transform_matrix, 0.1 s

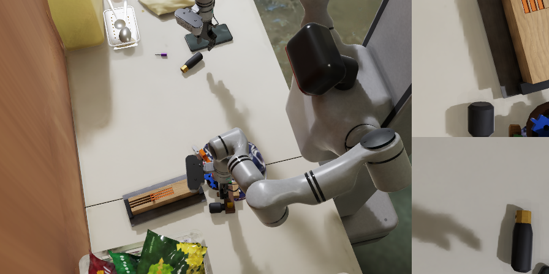R 229 -453 95, 0 2 -100, 62 -78 -2, 43. L 284 67 46, -1 0 -100, -12 -99 1, 16. Camera 436 542 1385, -9 -44 -89, -98 21 0
right matrix: 0.783 0.622 -0.002 0.229 0.622 -0.782 0.022 -0.453 0.013 -0.018 -1.000 0.095; gripper: 0.043
left matrix: 0.993 -0.117 -0.012 0.284 -0.117 -0.993 -0.004 0.067 -0.011 0.005 -1.000 0.046; gripper: 0.016

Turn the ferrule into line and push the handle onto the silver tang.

right matrix: 0.798 0.602 -0.007 0.227 0.602 -0.798 0.004 -0.466 -0.003 -0.007 -1.000 0.095; gripper: 0.042
